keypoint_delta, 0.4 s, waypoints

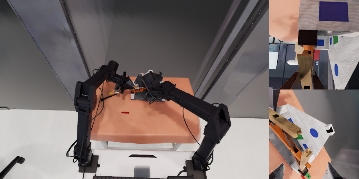R 101 761 560, 0 68 73, 50 -63 59, 59. L -5 848 602, 82 56 -8, 7 3 100, 16. Camera 991, 0 82 57, 100 0 0

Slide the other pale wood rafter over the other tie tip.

R500500500498503498502498503 L500494501503494484505495516
